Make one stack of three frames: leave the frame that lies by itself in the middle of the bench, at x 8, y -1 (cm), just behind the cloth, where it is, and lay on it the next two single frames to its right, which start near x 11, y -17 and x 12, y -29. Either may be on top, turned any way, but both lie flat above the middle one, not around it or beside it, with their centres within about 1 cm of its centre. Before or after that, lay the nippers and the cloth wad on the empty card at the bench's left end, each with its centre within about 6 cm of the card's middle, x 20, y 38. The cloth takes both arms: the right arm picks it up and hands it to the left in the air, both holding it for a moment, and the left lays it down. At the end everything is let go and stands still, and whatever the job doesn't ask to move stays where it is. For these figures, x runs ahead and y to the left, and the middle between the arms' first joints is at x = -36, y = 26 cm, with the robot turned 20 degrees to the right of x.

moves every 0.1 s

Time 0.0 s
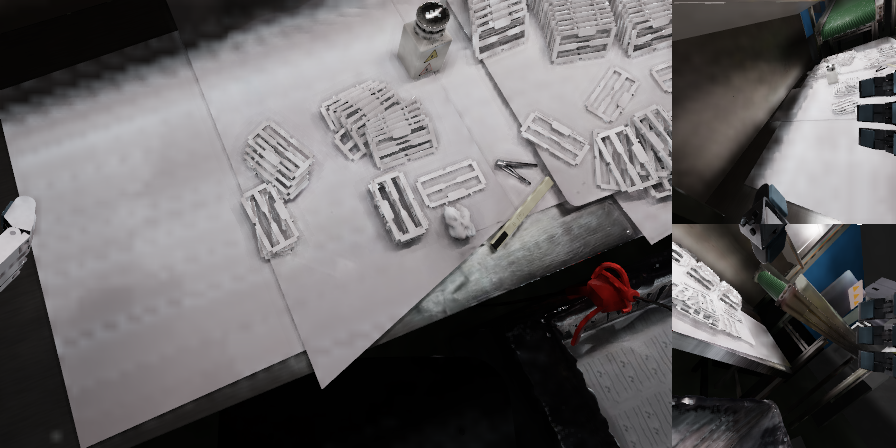C573 R634589265501538593400499501114e630586180 L405587280498535594600499503114e375572214

R499502502499500500500e499500500
R495506507496500502500e495500501 L500502499
R490512513492500503500e491501503 L500502499
R484518518488500503500e486501504
R478523523484499503500e481501505
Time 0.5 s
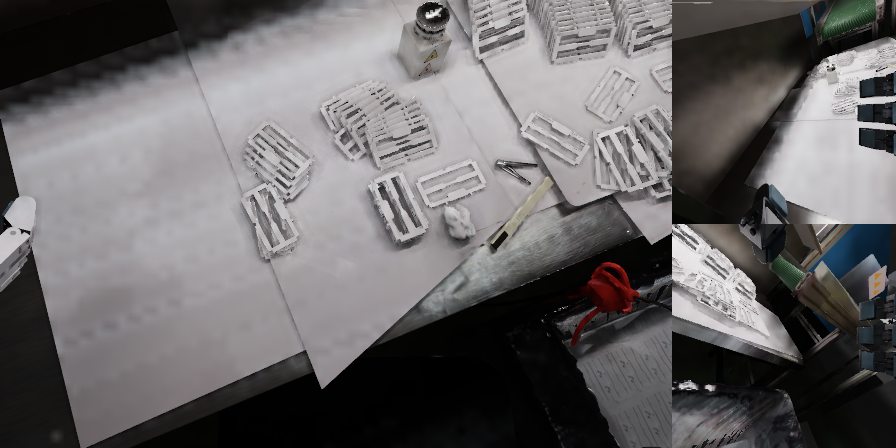C573 R629596271500552585400498502114e625586181 L405587280498535593600499503114e375572214

R471528526481498504500e478500506
R464530527478497504500e475499507
R457530527477495503500e472498508
R451529526476493502500e470497508
R445527524475492500500e469496509
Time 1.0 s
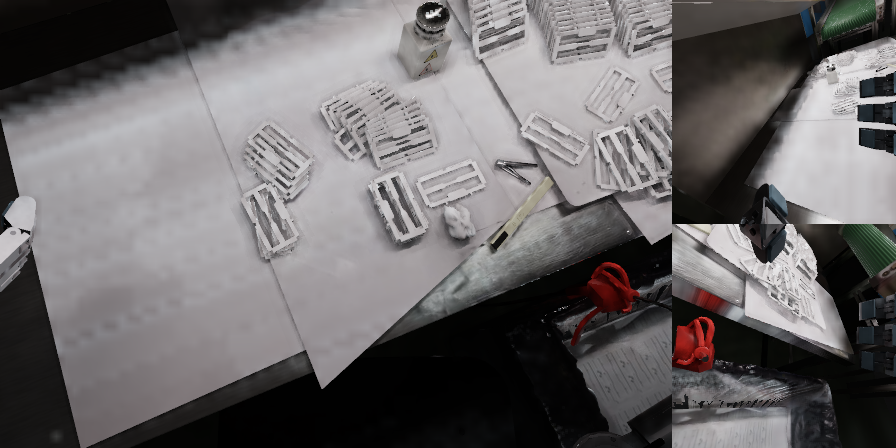C573 R608613284494584554400496496114e612585184 L405587280498535593600499503114e375572214

R440523522476490499500e468494510
R437518519477487498500e469493508
R436513516478486496500e470491507
R436507514479485495500e470490508
R437501511482484494500e471490507
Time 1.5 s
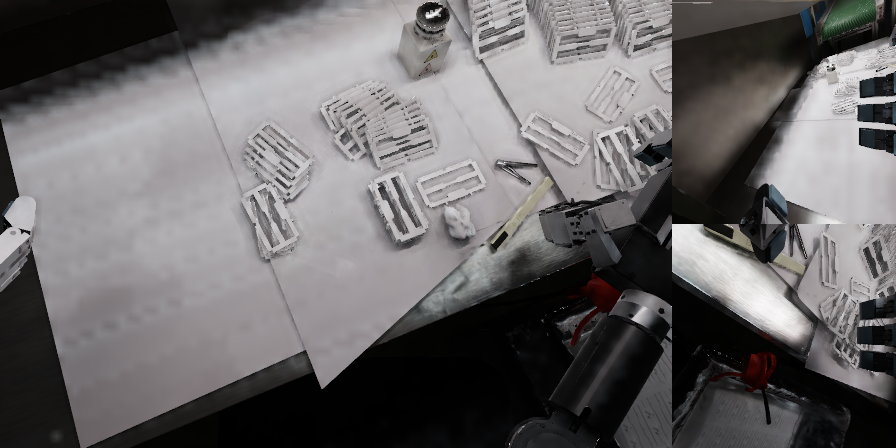C573 R576622291497599511404500473114e596581188 L405587280498535593600499503114e375572214

R440497509485484494500e474489506
R445493507487484493500e476489505
R451490506490485494500e480490504
R458489504493487495500e483491503
R467489503495489495500e486492503
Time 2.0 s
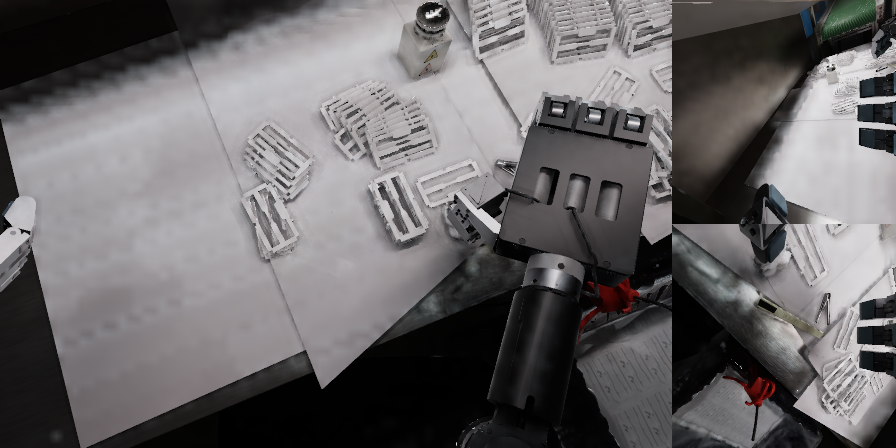C573 R551619293511599492415505448114e586576189 L405587280498535593600499503114e375572214

R476490503497492496500e490494502
R486493502498496498500e494496502
R494496501e497498501
R498498501
R499498501
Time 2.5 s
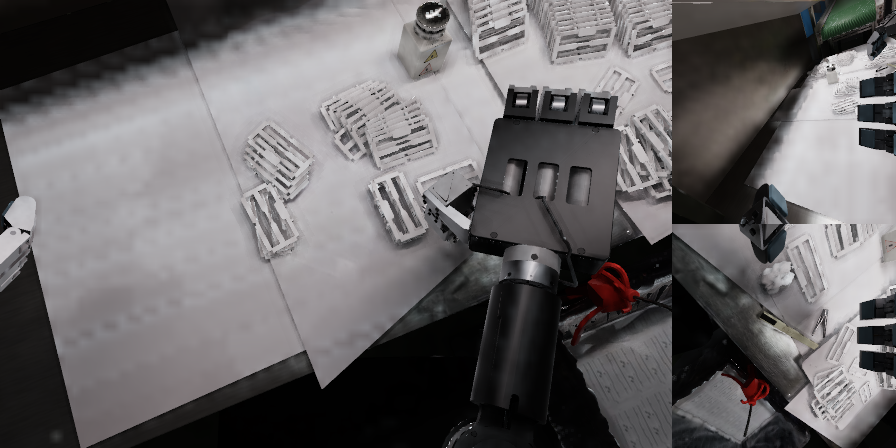C573 R547618293515598489418507443114e583575190 L405587280498535593600499503114e375572214

R499498501
R499498501
R500498501
hold
R497504499501500501460
R495510498500500500460
R495513498500500500490
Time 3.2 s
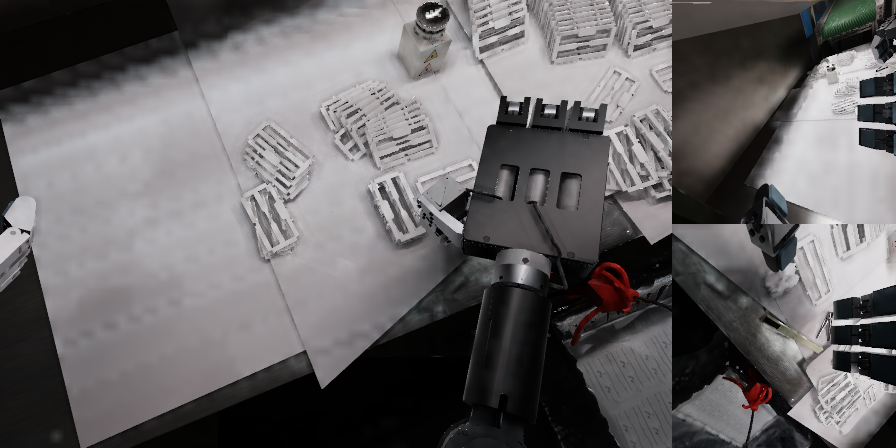C573 R545620293514598489418506443064e582574191 L405587280498535593600499503114e375572214

R495512498500500500481
R495512497500500499505
R494511498
R497512499
R499513500e502501508
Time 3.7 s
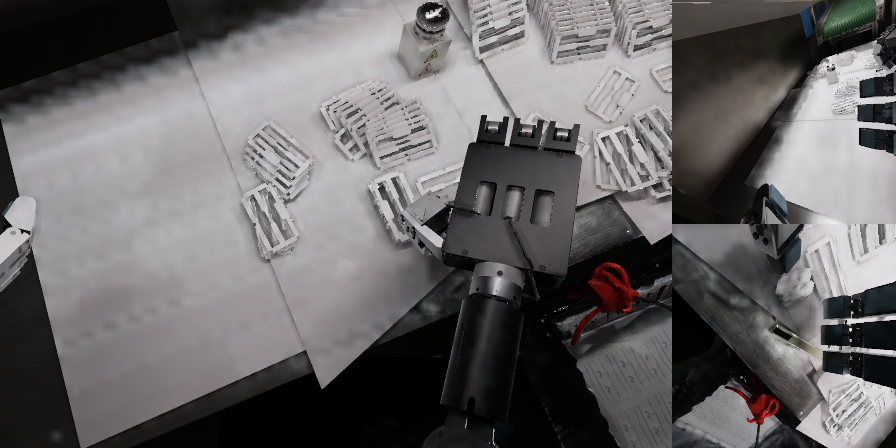C573 R542627291514598490418506443057e580573193 L405587280498535593600499503114e375572214

R500513500e502501508
R500513500
R501508500
R500506501
R500510501
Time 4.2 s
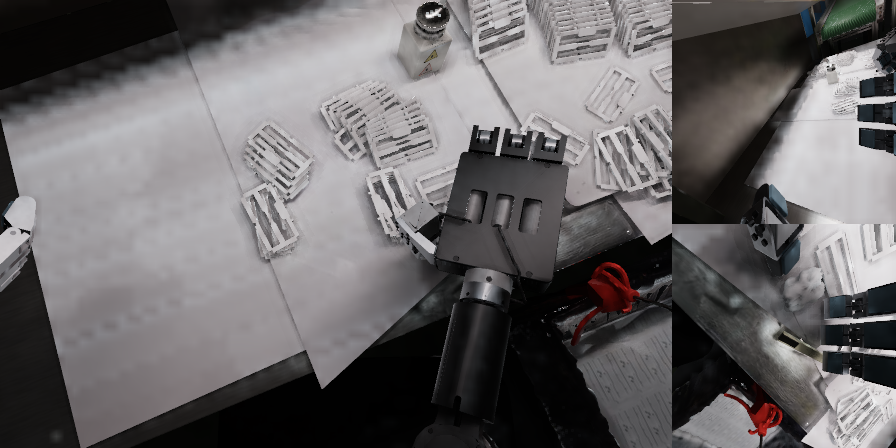C573 R542631292513599491418506443057e580573196 L405587280498535593600499503114e375572214

R500507500
R500503499500500500471
R501503499499500500471
R501503499499500500494
R501501500500500500487
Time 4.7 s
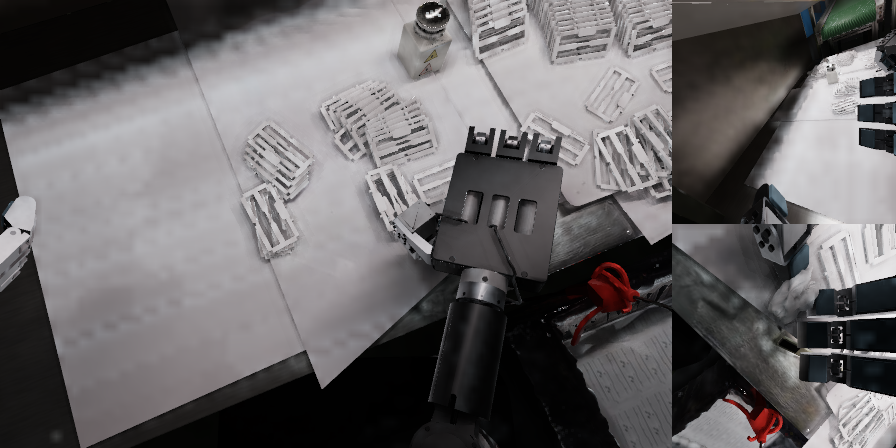C573 R541632292513599491418506443016e579572197 L405587280498535593600499503114e375572214

hold
hold
hold
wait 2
R501495499
R501489499
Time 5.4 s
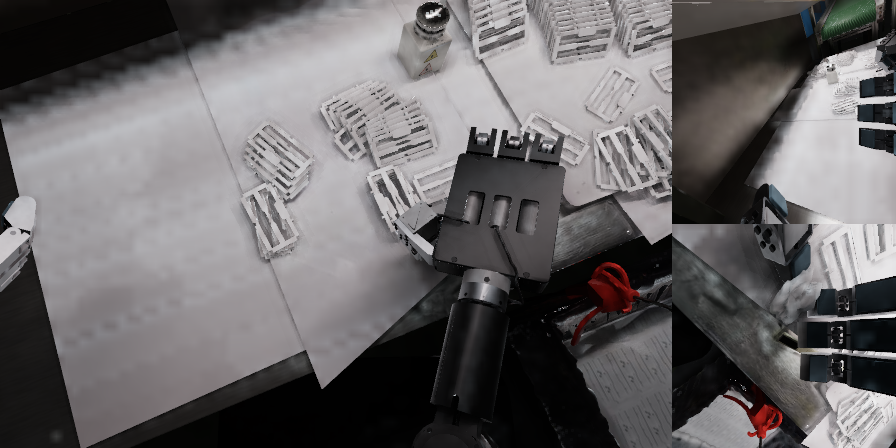C573 R542632291514599490418506443016e580573196 L405587280498535593600499503114e375572214

R500487500
R500486501
R500486500
R500486499
R500489500e505503501
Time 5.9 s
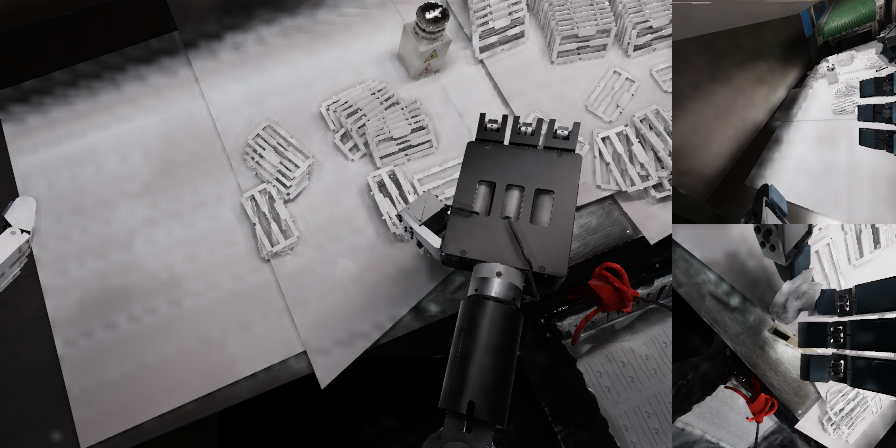C573 R542625291514599490418506443016e581574194 L405587280498535593600499503114e375572214

R500495500e504503503
hold
hold
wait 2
R497493506503497501500e503502501
R487477521510491502500e512507503
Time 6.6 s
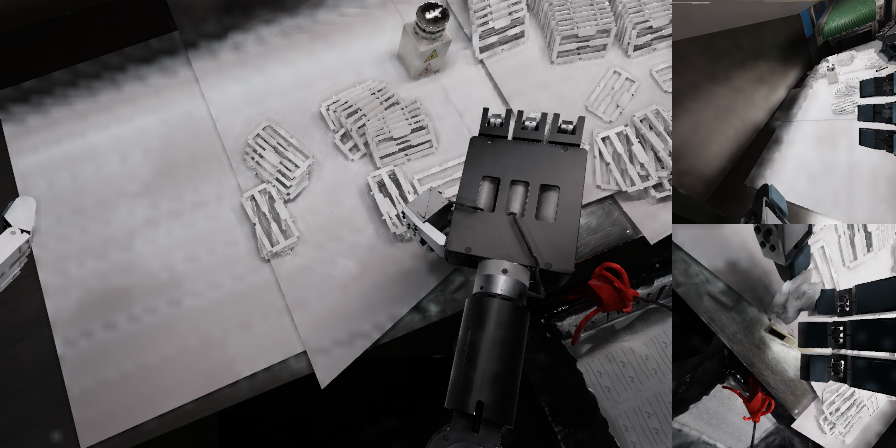C573 R541622293513599494420507441016e585576195 L405587280498535593600499503114e375572214

R473457532518482504500e522511507
R460442530523473504500e533516508
R451437514525468501500e541517509
R447444491523465497500e544515509
R450457471519465494500e545513508
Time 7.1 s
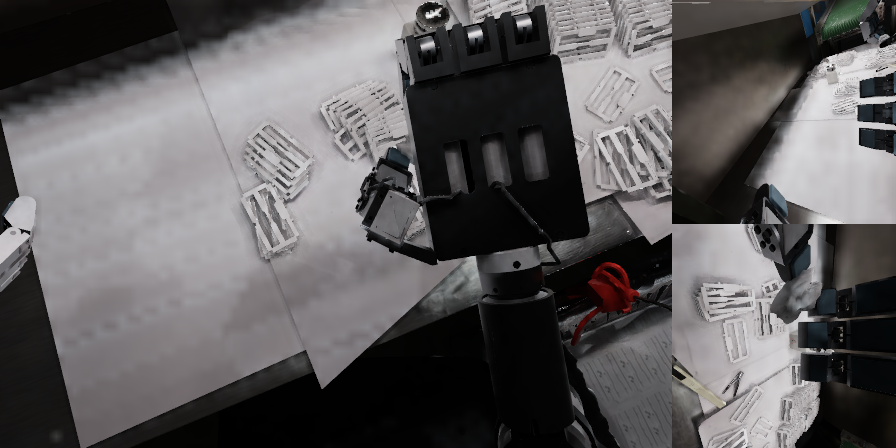C573 R516592299498593537460533415016e601582199 L405587280498535593600499503114e375572214

R459475458514469492500e542510506
R471490459510476491500e533506504
R484498472505486494500e520503502
R495500489502495497500e508501500
hold
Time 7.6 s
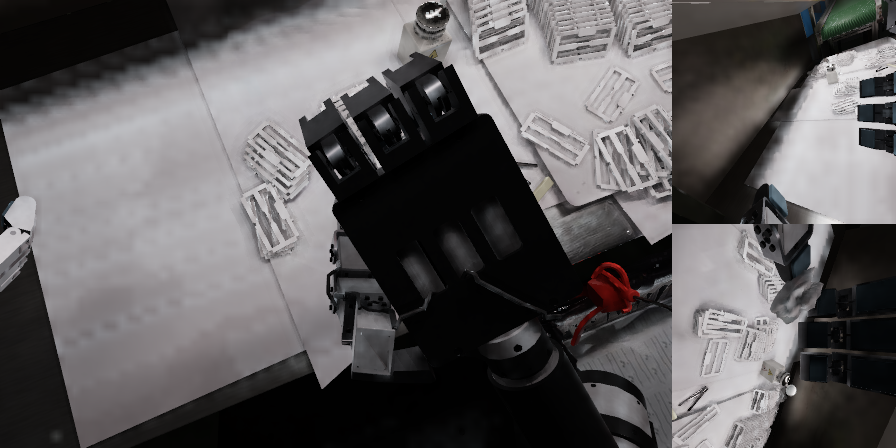C573 R506587285494588547490547412016e613585201 L405587280498535593600499503114e375572214

hold
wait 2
L501501501e500500500
L504503504502501502500e501500501
L508506509504503505500e502500502
L512510514506504507500e503500503
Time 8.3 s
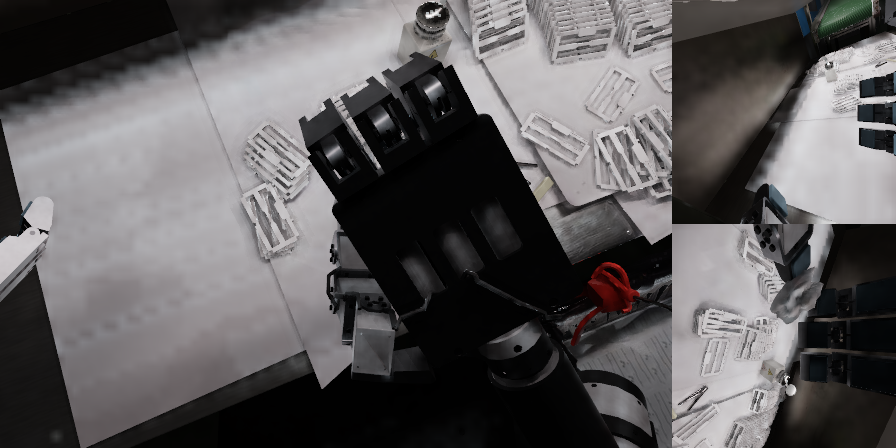C573 R506587285494588548490547412016e614585201 L408589283499532595600503500114e375572214

L516513519508505509500e504500504
L519515521510507511500e505499505
L521515523513510513500e505499505
L524515525515512515500e505499506
L527514526518515517500e505498506
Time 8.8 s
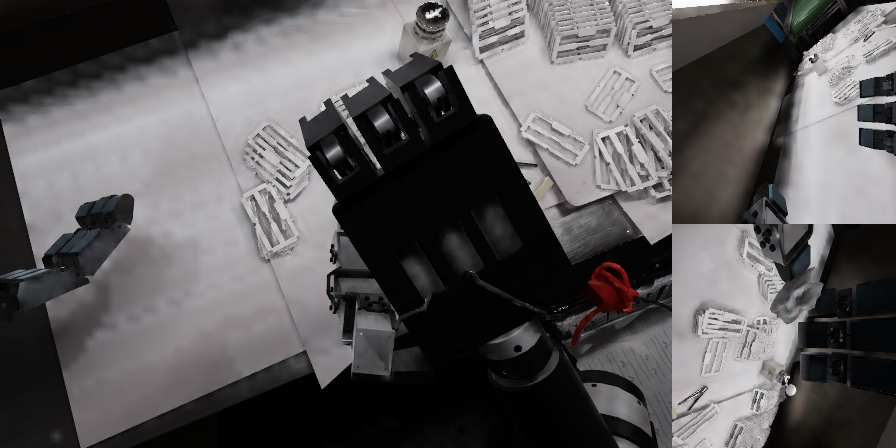C573 R506587285494588548490547412016e614585201 L419597295512510599595529485114e378571217

L530511526521518518500e505498506
L532507524523520519500e505498506
L536503522525523520500e505497506
L540499518526527520500e505496507
L544494514527529521500e504496507
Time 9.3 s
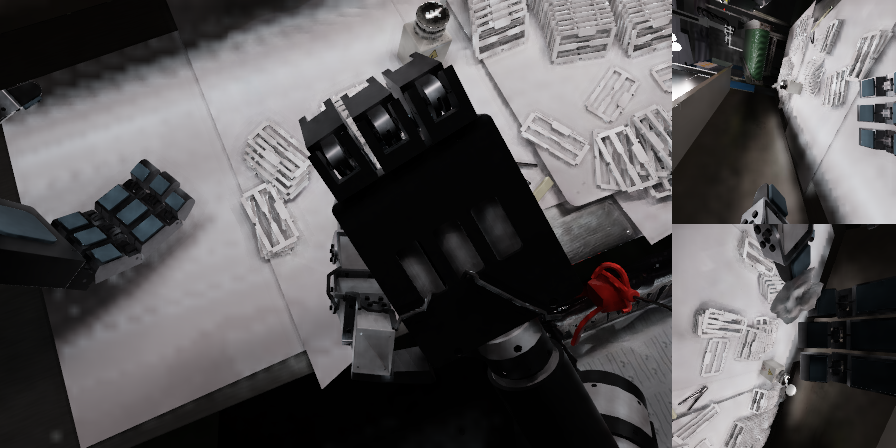C573 R506587285494588548490547412016e614585201 L438600306556481581565570471114e380570220

L547491509528530521500e503495507
L549487503528532521500e502495507
L549485495528533521500e502495506
L549484489528533520500e500495505
L548485483527532519500e500495505
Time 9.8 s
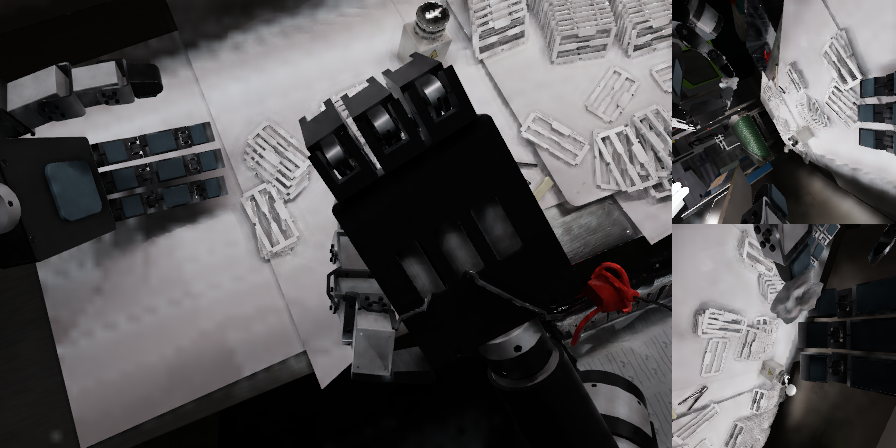C573 R506587285494588548490547412016e614585201 L465593304597486521516598490114e381567223

L544485479526530518500e500495506
L540486476524528517500e499494506
L535487475522526515500e499495505
L530489476520523513500e499495504
L524491478518519511500e499496504
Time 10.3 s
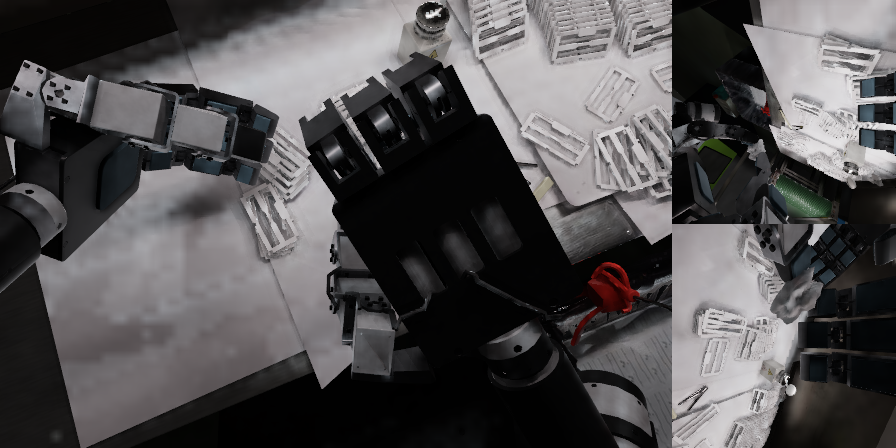C573 R506587285494588548490547412016e614585201 L484588292595517473491595528114e380565225

L518493482514515509500e499496503
L512495486510510506500e500498502
L507497492506506503500e500499501
L503499497502502501500e500499501
hold
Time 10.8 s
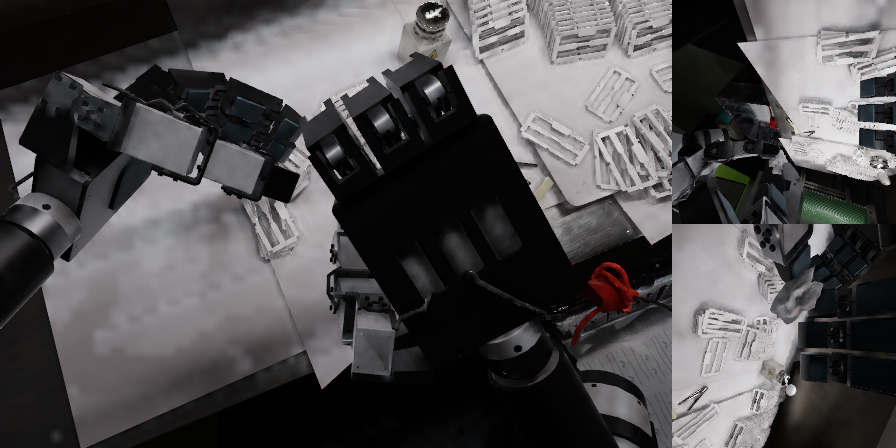C573 R506587285494588548490547412016e614585201 L489586287589529464488590542114e380564226

hold
hold
hold
L506500498500500500460
L511501497500500500460
L514502496
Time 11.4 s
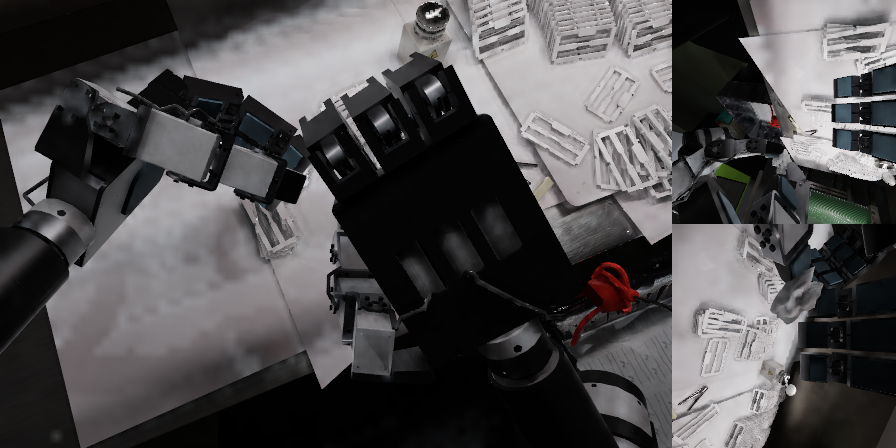C573 R506587285494588548490547412016e614585201 L492586286589528464488590542075e383565226

L514502497500500500491
L514502496500500500492
L514502496
L513502496e511501504
L512502496e510499505
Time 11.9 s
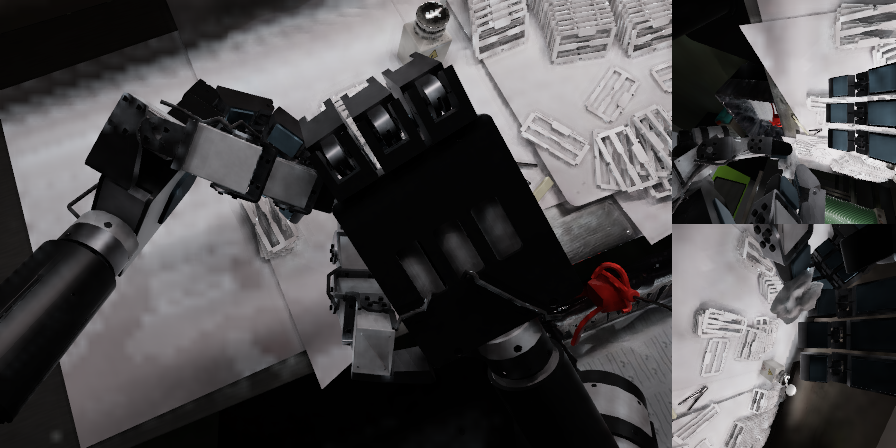C573 R506587285494588548490547412016e614585201 L499587284589528464488590542067e390568226

L511501497
L511501498
L510501498
L509501497
L508501498
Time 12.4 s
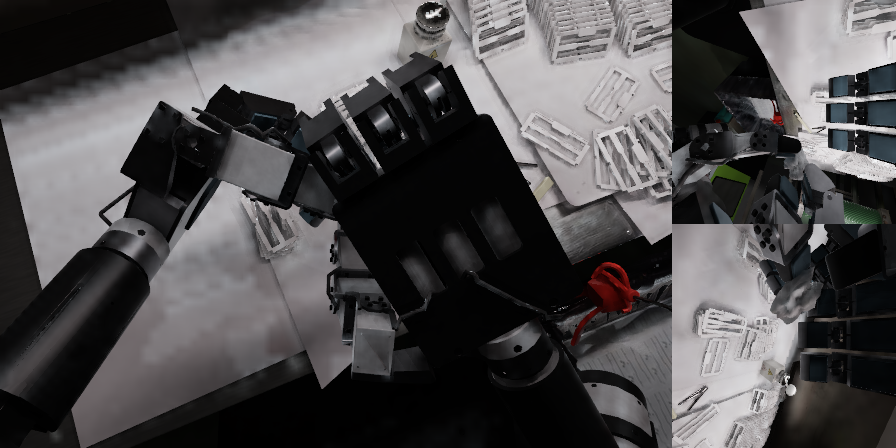C573 R506587285494588548490547412016e614585201 L504587283589528464488590542067e395569226

L507501498
L506501498
L506501498
L505501499
L505501499e503498504
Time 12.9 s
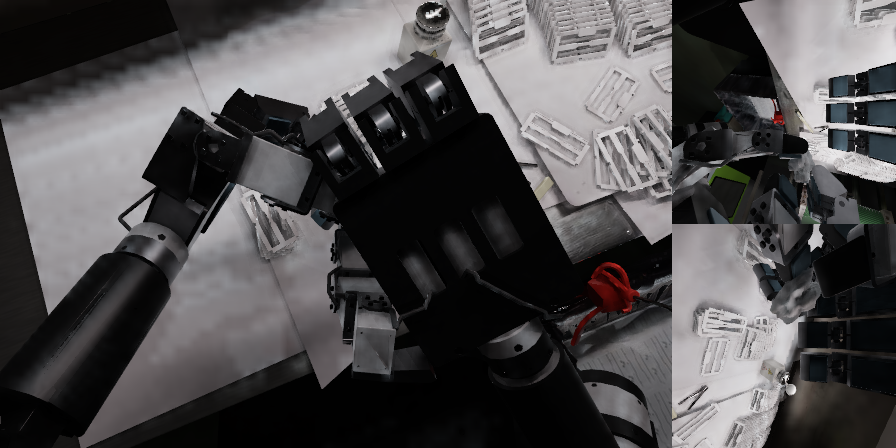C573 R506587285494588548490547412016e614585201 L507588283589528464488590542067e399570226

L504501499e503497505
L504500499
L503500499
L502500499
L502500500
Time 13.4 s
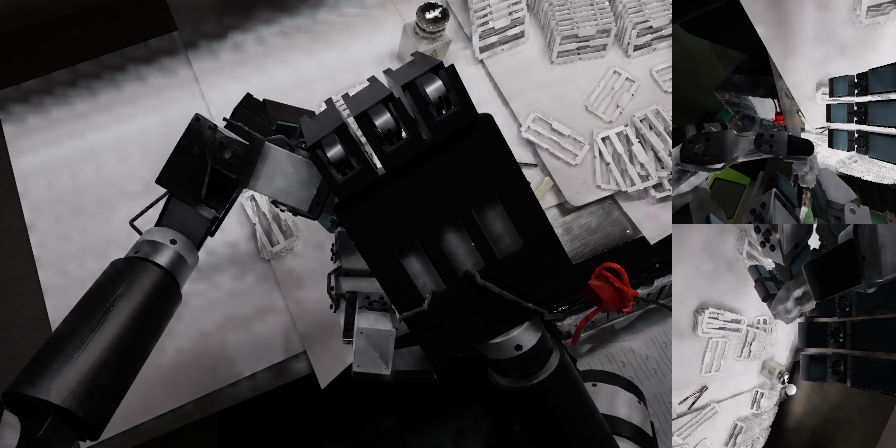C573 R506587285494588548490547412016e614585201 L509589282589529464488590542067e400570227

L502500500
L502500499
L502500499
L503501499
L503501500
